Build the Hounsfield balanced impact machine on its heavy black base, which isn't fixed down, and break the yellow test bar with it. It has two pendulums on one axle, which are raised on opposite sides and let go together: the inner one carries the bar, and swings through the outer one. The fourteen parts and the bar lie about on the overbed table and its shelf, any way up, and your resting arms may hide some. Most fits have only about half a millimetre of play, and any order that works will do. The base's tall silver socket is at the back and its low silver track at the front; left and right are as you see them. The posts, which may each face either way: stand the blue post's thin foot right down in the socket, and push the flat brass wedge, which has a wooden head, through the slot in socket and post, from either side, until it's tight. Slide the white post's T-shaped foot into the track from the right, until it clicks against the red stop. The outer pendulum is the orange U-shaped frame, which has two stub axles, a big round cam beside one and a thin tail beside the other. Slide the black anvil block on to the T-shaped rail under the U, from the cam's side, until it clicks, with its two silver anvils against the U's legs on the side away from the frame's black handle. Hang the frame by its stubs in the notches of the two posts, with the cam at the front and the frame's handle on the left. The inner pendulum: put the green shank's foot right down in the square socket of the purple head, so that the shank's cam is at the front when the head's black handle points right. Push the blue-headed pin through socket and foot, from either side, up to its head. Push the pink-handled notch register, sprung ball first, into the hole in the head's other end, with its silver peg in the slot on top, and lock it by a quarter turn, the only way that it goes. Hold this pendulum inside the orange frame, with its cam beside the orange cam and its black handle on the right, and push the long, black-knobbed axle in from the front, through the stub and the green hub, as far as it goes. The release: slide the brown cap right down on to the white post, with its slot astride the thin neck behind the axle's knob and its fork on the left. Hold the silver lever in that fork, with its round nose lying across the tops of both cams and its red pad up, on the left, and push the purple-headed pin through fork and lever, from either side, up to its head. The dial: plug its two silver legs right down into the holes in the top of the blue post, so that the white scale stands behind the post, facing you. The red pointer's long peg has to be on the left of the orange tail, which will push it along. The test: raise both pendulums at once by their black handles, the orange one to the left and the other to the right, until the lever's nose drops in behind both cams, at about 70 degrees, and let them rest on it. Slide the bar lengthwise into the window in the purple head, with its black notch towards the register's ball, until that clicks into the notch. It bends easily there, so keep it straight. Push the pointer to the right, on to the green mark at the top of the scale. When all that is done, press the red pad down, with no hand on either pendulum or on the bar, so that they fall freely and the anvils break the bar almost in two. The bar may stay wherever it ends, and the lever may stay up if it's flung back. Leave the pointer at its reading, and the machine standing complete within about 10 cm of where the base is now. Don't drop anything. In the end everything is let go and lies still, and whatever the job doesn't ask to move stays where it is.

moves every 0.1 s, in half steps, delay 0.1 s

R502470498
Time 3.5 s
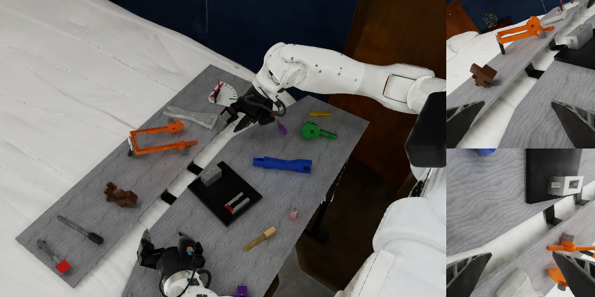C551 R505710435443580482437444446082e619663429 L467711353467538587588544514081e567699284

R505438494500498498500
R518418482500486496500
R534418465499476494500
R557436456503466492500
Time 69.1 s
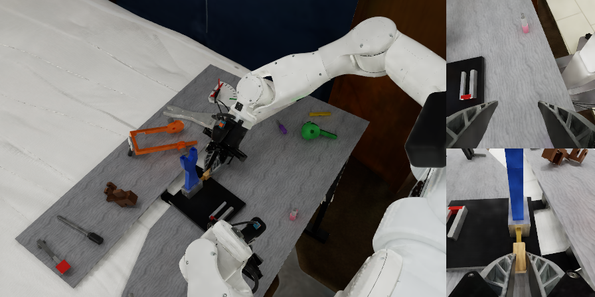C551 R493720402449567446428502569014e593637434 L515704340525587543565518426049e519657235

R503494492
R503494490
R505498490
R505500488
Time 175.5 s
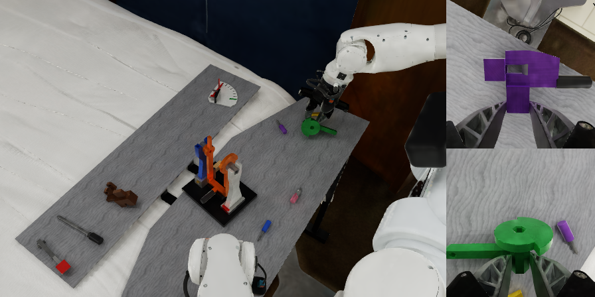C551 R570716449474596493406476524022e656628428 L503717316499600508485508401024e512635233

R426434460532464538490 L481446510520552520490
R425432450530462539490 L483448508520554522490
R425432444528460539490 L485448511520556522490
R426430436524456539490 L489452513520554520490
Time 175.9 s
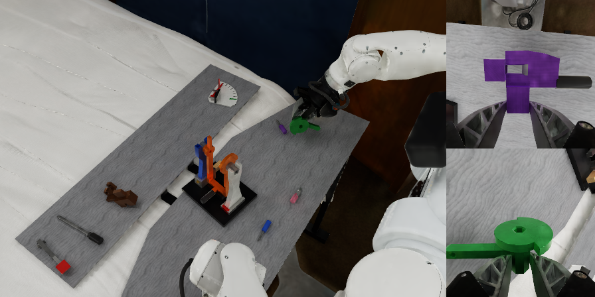C551 R553702439446584504416447486022e663633422 L500705319491596527442517420024e521626226

R429426430522454538490 L488454517520552520490
R435426425522454538490 L494460519518550520490
R440426419520452536490 L498464522516548520490
R445428412517450534490 L501464526516550518490
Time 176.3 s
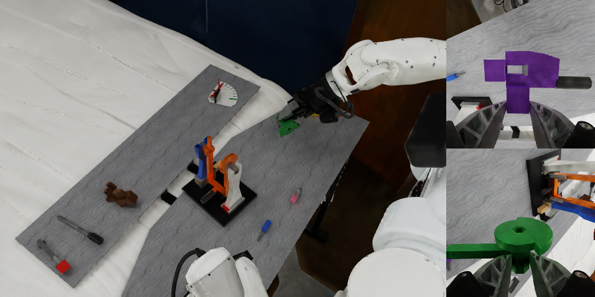C551 R539687424426567493444433451022e665634421 L499697324492589544414516451024e527621223

R449430408517448534490 L499464526518548518490e508482499
R458432403515446532490 L497464528518548520490e504482500
R464434400513446529490 L499466526518552520490
R468434396513444528490 L501462532520554520490
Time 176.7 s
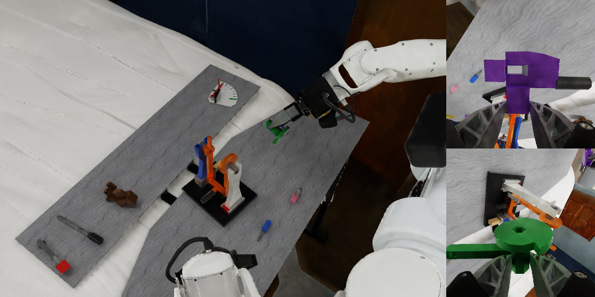C551 R530673404419549469484430430022e661631424 L500690331500581558401508490024e527619223

R477440395513442526490 L501462532520554520490
R485442396514440524490 L500462534520556522490
R489446396512440521490 L500462534520556522490
R495448397512438519490 L500460536522556520490
